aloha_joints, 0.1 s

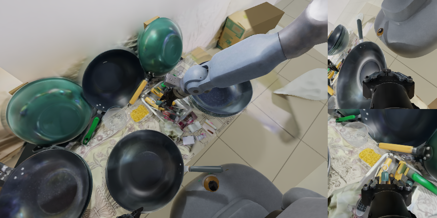R joints 13 78 -100 58 97 -15 3, 585 -3 41, 34 32 -88, 75 -66 5, 36. L joints 87 -25 -12 -90 41 -44 14, 221 290 73, 13 -65 -75, -70 48 -54, 3. Camera 271 168 746, 35 -22 -91, -51 -86 1
[1.516, -0.436, -0.215, -1.563, 0.724, -0.765, 0.242, 0.03, 0.219, 1.360, -1.751, 1.007, 1.685, -0.261, 0.060, 0.35]

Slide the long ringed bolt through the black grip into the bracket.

[1.519, -0.436, -0.214, -1.564, 0.724, -0.763, 0.244, 0.00, 0.219, 1.362, -1.748, 1.004, 1.685, -0.258, 0.062, 0.36]
